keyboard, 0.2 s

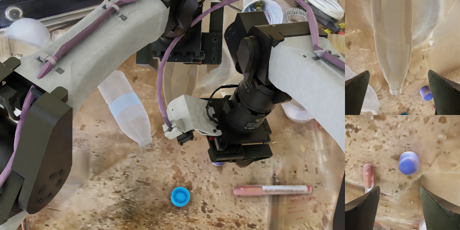R 174 644 318, -20 98 -10, -22 5 97, 57. L 80 605 455, 22 88 43, 98 -20 -10, 86. Camera 703, 9 86 50, 99 -10 0

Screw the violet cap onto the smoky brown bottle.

-
